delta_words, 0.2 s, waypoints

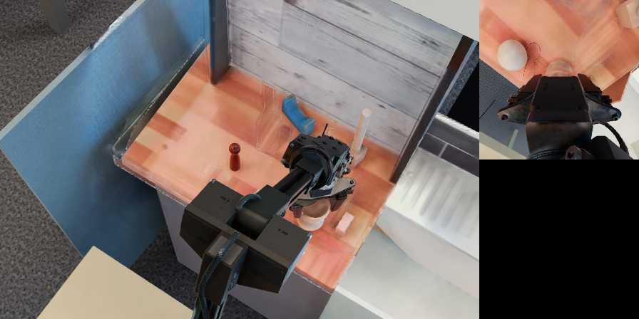R 104 840 330, -2 100 -2, 98 2 21, 46. Camera 897, 0 90 43, 100 0 0

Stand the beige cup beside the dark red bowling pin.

R right 2 up 22 away 3 tipaway 2 tipright 1 close 46
